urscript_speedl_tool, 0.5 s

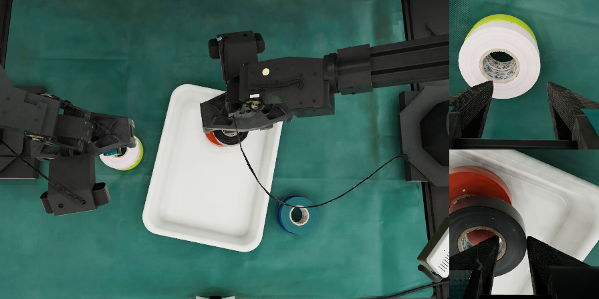R 56 617 149, 2 100 0, 99 -2 14, 21. L -203 601 102, 1 100 -1, -99 1 -16, 43. Camera 676, 3 99 16, 100 -3 0

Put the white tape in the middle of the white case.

speedl(in_tool([0.002, -0.001, 0.019, 0.00, 0.00, 0.00]), a=5) # right
rq_move(219) # right
speedl(in_tool([0.001, 0.004, 0.021, 0.00, 0.00, 0.00]), a=5) # left
rq_move(90) # left
